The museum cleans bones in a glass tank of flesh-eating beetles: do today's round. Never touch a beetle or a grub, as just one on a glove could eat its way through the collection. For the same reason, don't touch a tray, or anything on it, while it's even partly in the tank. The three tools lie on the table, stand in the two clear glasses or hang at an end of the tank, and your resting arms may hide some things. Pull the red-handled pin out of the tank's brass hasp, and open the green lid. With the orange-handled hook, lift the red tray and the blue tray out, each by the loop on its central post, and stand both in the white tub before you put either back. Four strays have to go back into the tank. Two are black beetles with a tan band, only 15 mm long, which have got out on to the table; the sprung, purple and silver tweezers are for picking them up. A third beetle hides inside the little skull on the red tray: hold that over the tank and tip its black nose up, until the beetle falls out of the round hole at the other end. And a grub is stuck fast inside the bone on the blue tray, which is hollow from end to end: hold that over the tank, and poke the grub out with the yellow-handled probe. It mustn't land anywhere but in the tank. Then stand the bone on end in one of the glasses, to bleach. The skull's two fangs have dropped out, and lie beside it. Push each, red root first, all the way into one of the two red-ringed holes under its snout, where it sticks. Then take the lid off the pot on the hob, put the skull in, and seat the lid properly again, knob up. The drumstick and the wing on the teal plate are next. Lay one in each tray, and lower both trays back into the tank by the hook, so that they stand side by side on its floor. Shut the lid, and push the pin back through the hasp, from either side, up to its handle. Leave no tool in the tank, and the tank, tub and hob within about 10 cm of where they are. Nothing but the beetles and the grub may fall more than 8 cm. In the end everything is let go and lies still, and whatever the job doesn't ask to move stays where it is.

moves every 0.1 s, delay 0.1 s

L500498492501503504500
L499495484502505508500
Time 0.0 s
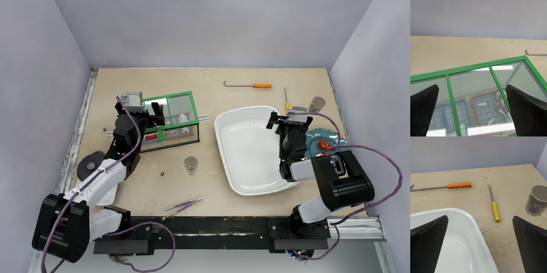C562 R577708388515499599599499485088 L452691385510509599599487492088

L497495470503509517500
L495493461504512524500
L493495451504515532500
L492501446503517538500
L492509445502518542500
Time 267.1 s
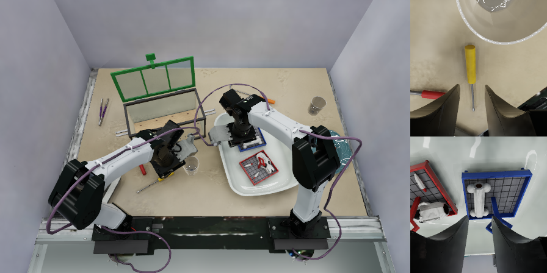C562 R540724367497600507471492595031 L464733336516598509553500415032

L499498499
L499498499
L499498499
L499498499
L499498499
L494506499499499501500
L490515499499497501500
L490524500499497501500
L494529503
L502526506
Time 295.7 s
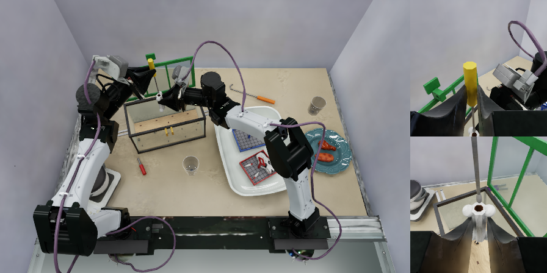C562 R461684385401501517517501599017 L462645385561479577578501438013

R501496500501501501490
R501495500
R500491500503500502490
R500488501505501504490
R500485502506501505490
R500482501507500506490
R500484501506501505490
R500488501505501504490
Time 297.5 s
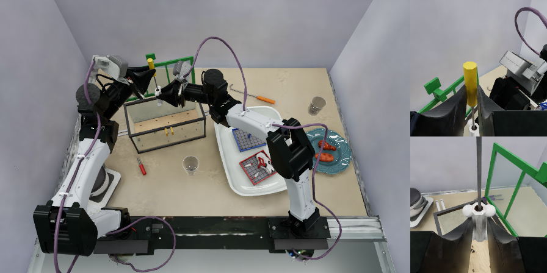C562 R461677386402495517517496598017 L462645385560479577579501438013

R500497501
R500497501
R500497501
R500497501
R500497500
R500497500
R500497500
R500498500
R500498500
R500498500
R500498500 L505516498498503501490
R500498500 L510532496497504503490
L507540498497503503490
L502546500497501503490
R500497500 L499544501498501502490
R499495500 L499547502497501502490
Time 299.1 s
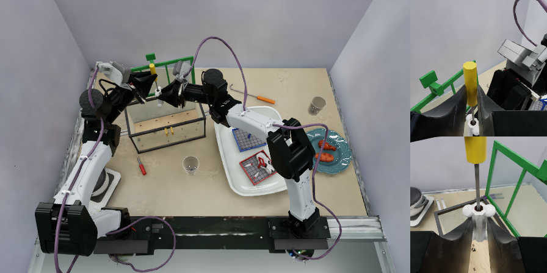C562 R461677386401497517517497599017 L463651385562479576578503438013

R499495500 L501545502495501500490
R500496501 L501539502495501499490
R500496501 L499518503499500499490
R500496501 L498501504502499500490
R500496501 L498499504
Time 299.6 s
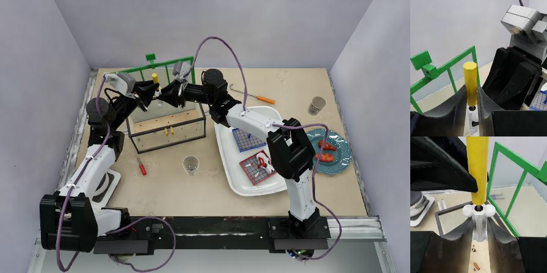C562 R461677385401496516516497599017 L463661385562481576578503437013

R500498501 L498499504
L499500503
L499500503
L499500503
L499500503
L499500503
R499502501 L499500503
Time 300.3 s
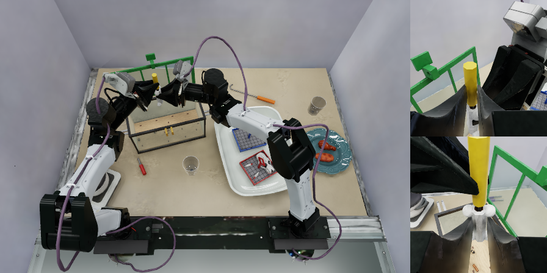C562 R461675385401495516517496599017 L462660385562480576578503438013

R499502501 L500500502
R499503500 L500499502
R499503499 L500497501
R499504499 L500497500
R499504499 L500497500
R499504499 L499497500
R499504499 L502488497
R499504499 L505479494500500500490
R499504499 L506466493
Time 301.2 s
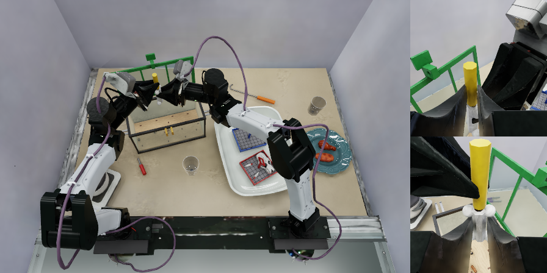C562 R462675386402494518518495598017 L463661386562481576578503437013

R499504499 L505457491
R499504498 L505452490
R499504498 L504454490
R499504498 L505461493496499499490
R499504498 L504467496494499499490
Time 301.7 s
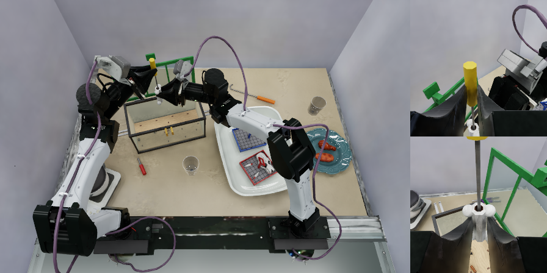C562 R462675386402494518518494598017 L464642385563478575577506437013

R499504498 L503478497494499499490
R499504498 L502487498493498500490
R499504498 L499498502494498500490
R499504499 L497503504495497500490
R499504499 L497505505497497500490
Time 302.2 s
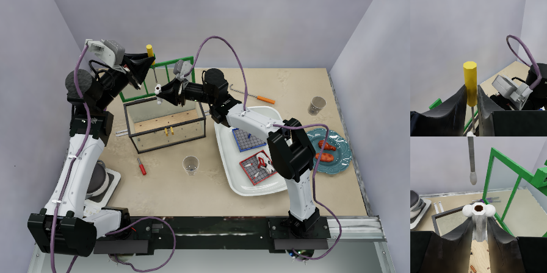C562 R462675386402494518518494598017 L464630383563477574577506437013

R499503499 L498506504497498499490
R500503499 L499505503497498499490
R500503499 L499505503497498499490
R500503499 L499505503498498500490
R500503499 L499505503498498500490
R500503499 L499505503498498500490
R500503499 L499505503497498499490
R500503499 L499505503497498499490
R500503500 L499505503497498499490
R500502500 L499504502
R500502500 L499504502
L499504502
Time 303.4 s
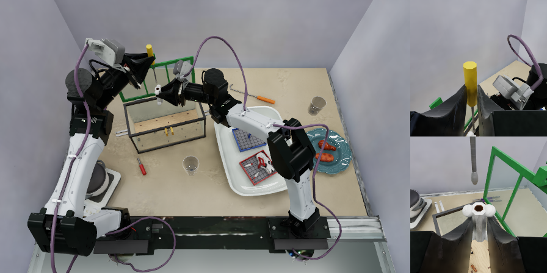C562 R462675386402494518518495598017 L464631383562479575578505437013

L500503502
L500503501
L500503501
L500502501
L500502501
L500502501
L500502501
L500502501
L500502501
L500502501
L500502501
R514497500500505501490 L501489495
R529492499500510502490 L502476488
R551497502499518501490 L495471484497497500490
R567492509500525503490 L488473482496495500490
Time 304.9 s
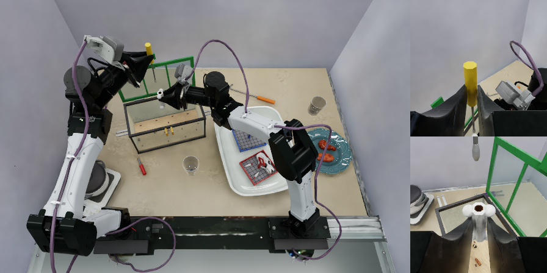C562 R465679383402498519519498598017 L464627383561479576579504438013

R581491518501532503490 L478508484486492501490
R588497524501536503490 L472538486478490502490
R590506524499538502490 L462561483471488504490
R589510523499538502490 L457573479466488504490
R590514522497538501490 L449577477464485505490
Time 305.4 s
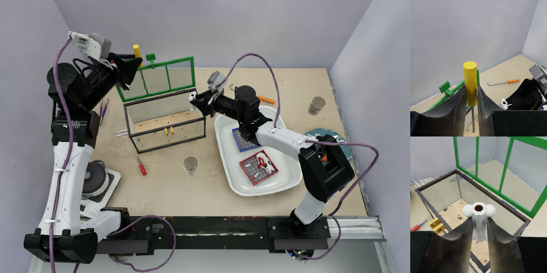C562 R493683385414502550550501586017 L455628377553492584584496446013

R591517522496538500490 L446576475463483505490
R593516520496538500490 L447583479460483505490
R593517519496537500490 L450588483459483505490
R594518517496537499490 L453589491458484505490
R594520515495537499490 L454591499458483505490
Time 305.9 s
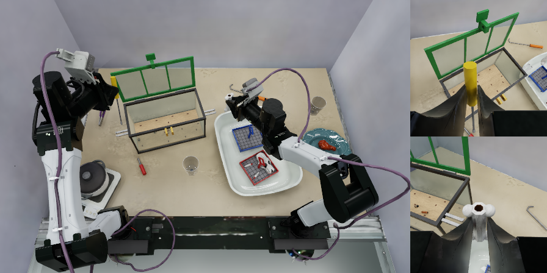C562 R525689390442508581581503558017 L434654371531533589595482474013

R594522513494537499490 L455590505458482504490
R594523511494537499490 L456586507459481504490
R594528510493537498490 L455582508461480504490
R594532509491537498490 L454578509462480505490
R592523511493536498490 L455577511463480506490
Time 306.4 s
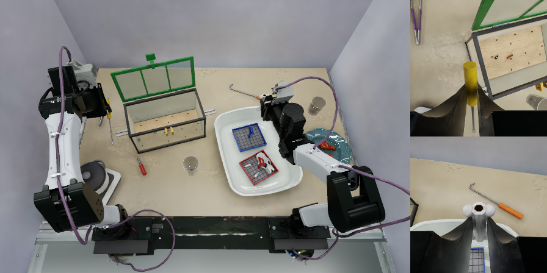C562 R558696395480514597598502520017 L417688376511576564598481506013

R591514514496536499490 L456575514463480506490
R581514512496532499490 L468568525467482506490
R571512510497528499490 L479561533471485505490
R554506508499522499490 L492546540479489504490
R541503506500517500490 L502535543484492503490
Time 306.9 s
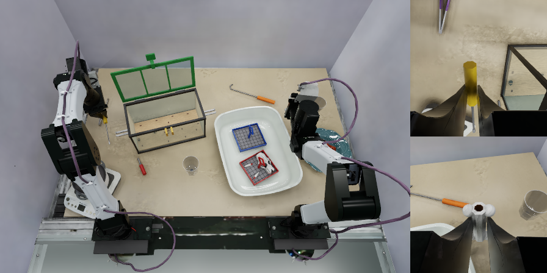C562 R586703398516521596599500484017 L403717390496596528595495532013

R527501505501512500490 L509525532489494501490
R518498505501508500490 L509521521491495501490
R511497505501505501490 L506522508492496500490
R508497506501503501490 L504522506495497500490
R508499505501503501490 L503528498494498500490
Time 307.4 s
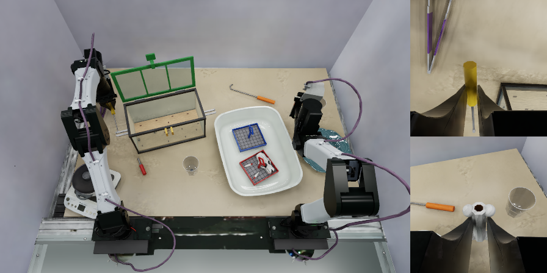C562 R592704399524522595597499476017 L404728405492598520593500536013

R508500505501503501490 L505535490493498499490
R508500504501503501490 L504536490494499499490
R508500504501503501490 L505538489494499499490
R508499504501503501490 L504534492496499499490
R508499504501503501490 L504530494497499500490
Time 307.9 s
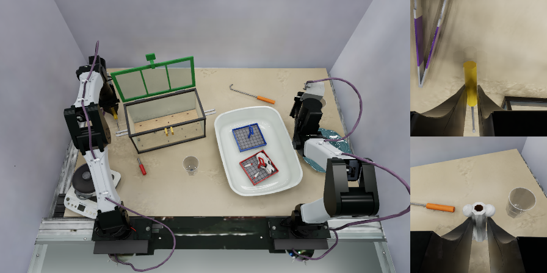C562 R592704399524522595597499476017 L404738405493598516593501538013

R508499504501503501490 L500518501500500500490
R508499504501503501490 L496507508503501500490
R508499504501503501490 L496503507503501500490
R506499504 L498502503
R504499503
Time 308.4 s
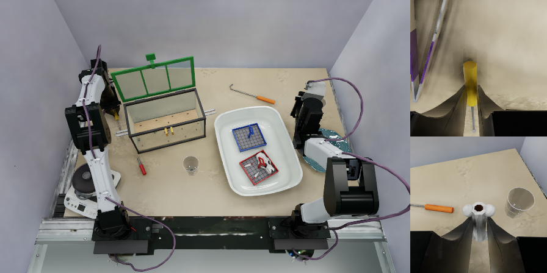C562 R593704399525522594597500475017 L403742407492598518593501538013

R502498502 L501502499
R502498501 L501502497
R502498501 L501502496
R502497501 L501502496
R502497501 L501502496
R502498501 L501502496
R502498501 L501502496
R502498501 L501502496
R502497501 L501502496
R502497501 L501502496
R511490506505502497490 L501502496498501499515
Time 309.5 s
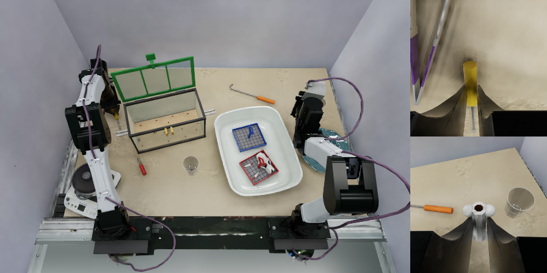C562 R593704400525523594597500474017 L403742408491598520593501537013

R520483510510502495490 L502502496498501499515
R533483516513502494490 L502502496499501499514
R540484521514501493490 L502502496
R542486524514499492490 L502502496
R541485526515497492490 L502502496
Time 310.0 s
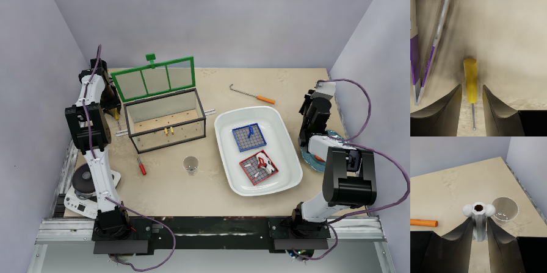C562 R605704403532516593595500468017 L403742408491598520593501536027

R536483525515496492490 L501502496
R533481524515495492490 L501502496
R522481520513495492490 L501502496
R514481516511495493490 L502502496
R502489510507494496490 L501502496
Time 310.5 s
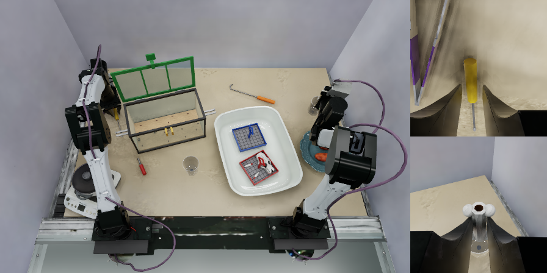C562 R622705411534504594594500466017 L403742408491598520593501536027

R496497506503494499490 L501502497
R494499503501495500490 L501501498
R495499502500496500490 L501501498
R496498502 L501501498
R497498502 L501501498
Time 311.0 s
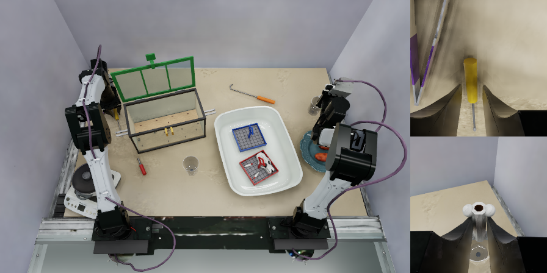C562 R622704413531502595595500469017 L403742407492598520593501536027

R497498501 L501501498
R497499501 L501501498
R497499501 L501501498
R497499501 L500500498
R497499501
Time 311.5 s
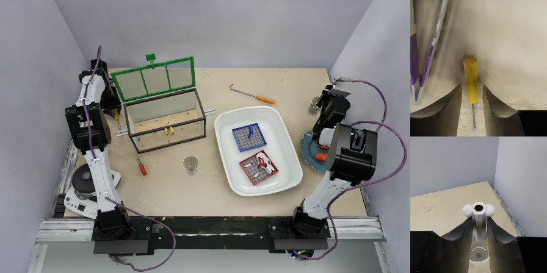C562 R622704413530501595595500470017 L403743407492598519593501536027

R497499501
R497499501
R497499501
R498500500
hold
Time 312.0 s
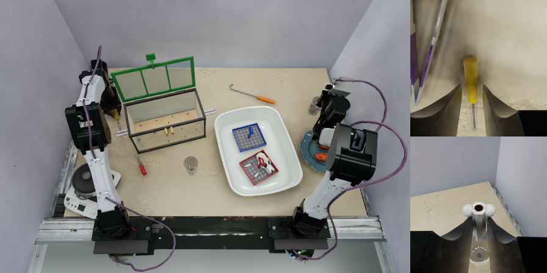C562 R622704413529501596596500471017 L403743407492598519593501536027

hold
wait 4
R502511494500502500490
R503523489500504500490
R499532490500503500490
R496539492
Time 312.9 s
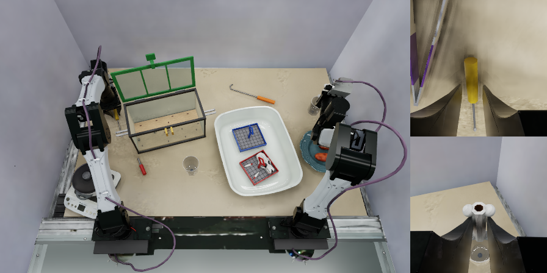C562 R621706412529501596596500471017 L403743407492598519593501536027

R496534495
R498524496502502499490
R498519497503502499490
R498518496503502499490
R497519496503502499490
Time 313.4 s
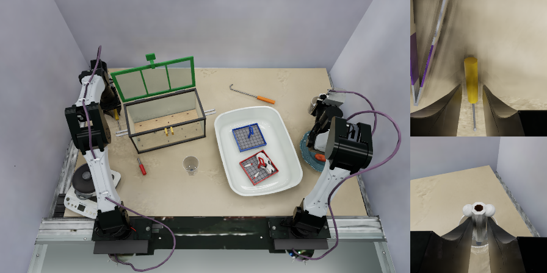C562 R621718411529504596596500471017 L403743407492598519593501536027

R497519495
R497512495
R497505496
R499501500501500500490
R501496505501499500490
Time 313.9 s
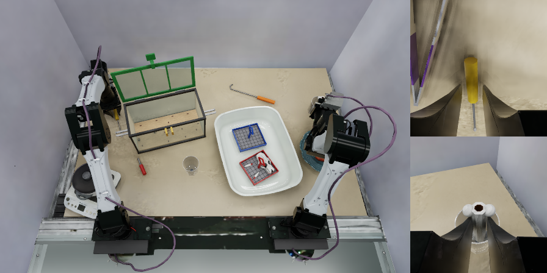C562 R622722412530501595596500470017 L403743407492598519593501536027

R501497505
R500497505
R499501502
R498503500
R498503500
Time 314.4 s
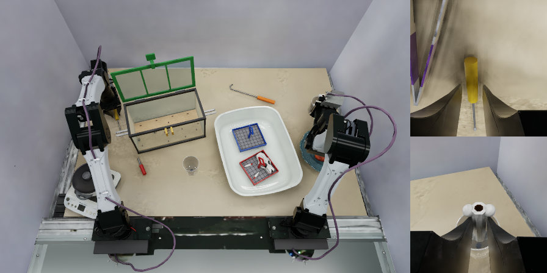C562 R622721413529500596596500471017 L403743407492598519593501536027

R498503500
R498503500
R498503500
R498503500
R498503500
R499503500
R499503500
R499502500
R499503500
R499503500499500500525
R500503500499500500525
R499503500499500500523
R500502500
R500502500
R500502500
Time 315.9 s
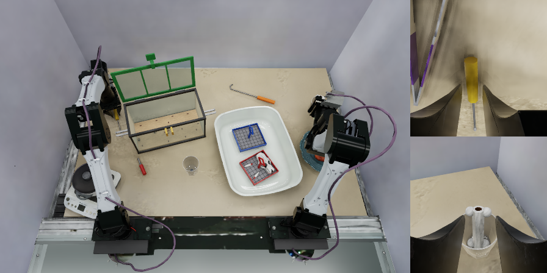C562 R622721413529500596596500471041 L403743407492598519593501536027

R500502500
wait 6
R501488491499502498500 L501476502502498500500
R502474482499504497500 L501451504505497500500
R497460478499502497500 L499435502505498500500
R492446477500499496500 L496424503507500501500
R483455474497495495500 L487431492508500502500
R473477469491492496500 L478444480506500502500
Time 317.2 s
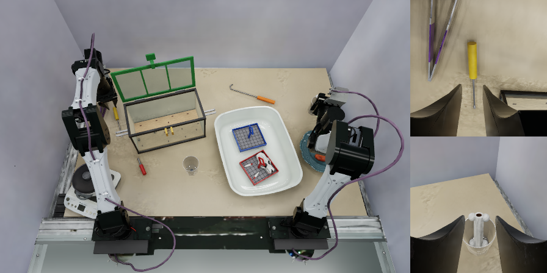C562 R620709409529498596596499471041 L403726408491597524593500537027

R462505455482488495500 L469453467506499503500
R454520446477484494500 L462457463508499504500
R446526438475480492500 L470467455508498504500
R443526434474478490500 L478473455509498504500
R443531434473478490500 L490485448507495504507
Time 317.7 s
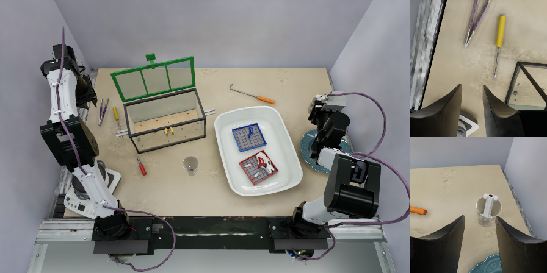C562 R608703392516511598598490485041 L392707391487594530591500541027

R444536434472478491500 L497494443505492504507
R448543433471480491500 L503503438503491503510
R453551431469482490500 L505506436502490502505
R452555427468481490500 L507507433500489501508
R452556425468481489500 L508508429498489500500
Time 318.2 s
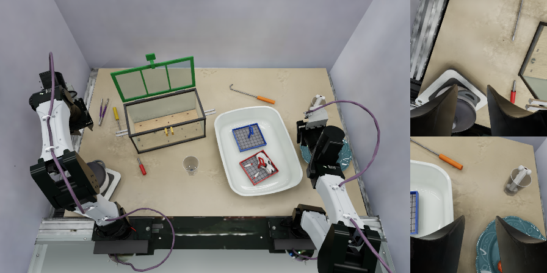C562 R589705370495531595597478512041 L395703361483593531588500548039

R453549426470482491500 L509508430498491499507
R456542429472484491500 L512510429497493498500
R466540436474488491500 L511509438496494498505
R475536443477491491500 L511509446496496497500
R488527458482497492500 L508508463496498497500
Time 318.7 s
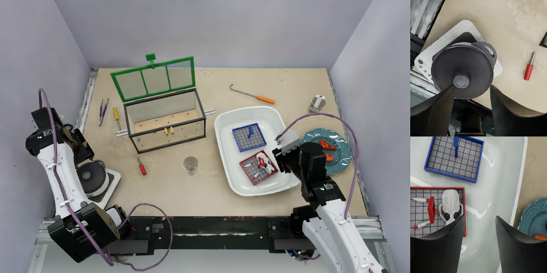C562 R567715347472554579586476546041 L400704333478593531581500559047

R496518470488501494500 L506509474495499497500
R504509484493504496500 L504508488495501497500
R506504492497505497500 L501508496496502497500
R505502497498504499500 L497508503497501498500
R502502499497503500500 L493508507
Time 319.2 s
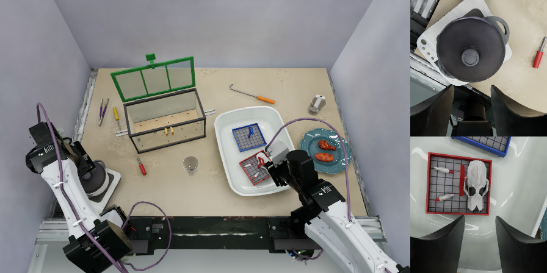C562 R564721337473566570582479553041 L402704324478593529580500561048

L493507508
L493506508
L494506508
L494505508
L494505508
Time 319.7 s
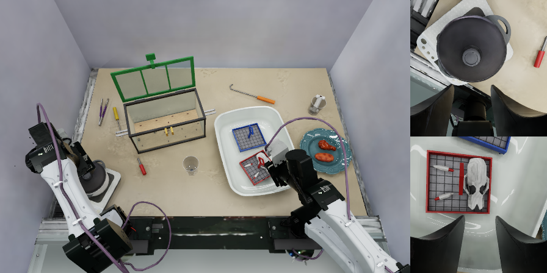C562 R564721337473568569583480552041 L402705324478593528580500561048

L494505508
L494505508
L494505508
L494504508
L496501506
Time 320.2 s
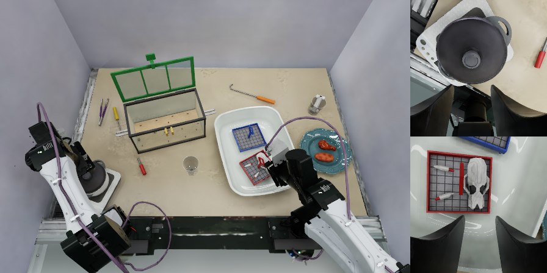C562 R564721337474568569583480552041 L401706324479594527580500560048

L497499504
L499498502
L499498502
L499498501
L499498501
L500498501
L500498502
L500498502
L500498502
L500498502
L500498502
R500513502 L498505504
R499527504499500499500 L496513506502500501500
R500534507500501498500 L495520507
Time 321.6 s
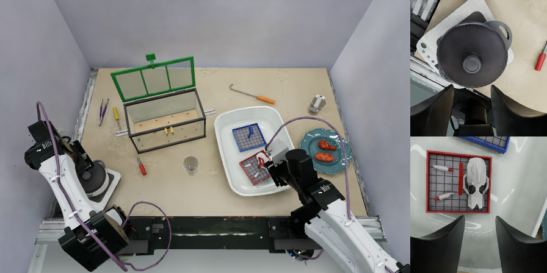C562 R564722337474568569583480552041 L400706326479594527580500560048

R502538510500502497500 L495527506
R501528512503502499500 L495524506
R498520514505502501500 L495522508
R494506513505499503500 L496516505
R491496511505498504500 L497512502
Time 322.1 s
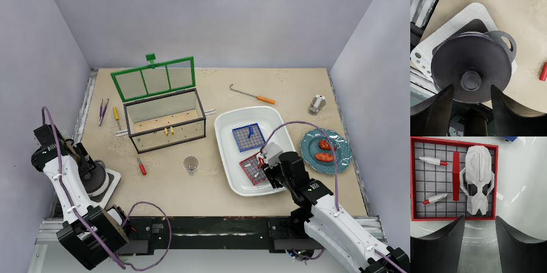C562 R564733339477571567584479551041 L399714327479594528580500560048

R493497506503498503500 L498507500
R493496504502498503500 L499505499
R494496503502498502500 L500504498
R495497503502498502500 L501504498
R495496503503498503500 L501504497
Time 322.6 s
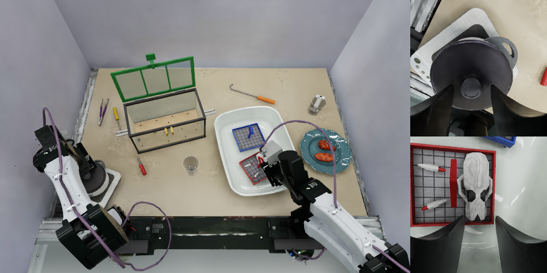C562 R564733340477570568584479550041 L398716328478593529580500560048

R495496503503498503500 L501504497
R495496503502498503500 L501503498
R494497503502498502500 L501503498
R494497503502498502500 L501502498
R495497503502498502500 L501502498
R495496503502498503500 L501502498
